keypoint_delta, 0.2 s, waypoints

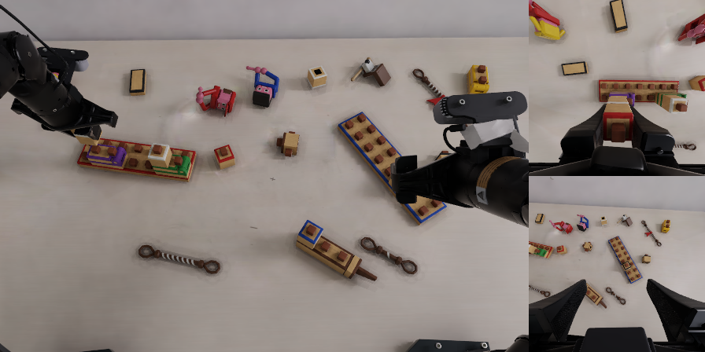R 223 449 251, -5 80 59, 100 0 9, 100. L -312 584 402, 3 98 18, 99 0 -16, 31. Camera 698, 0 88 47, 100 0 0

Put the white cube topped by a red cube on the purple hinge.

R500500500500500500500500500 L496517499470500499532500489
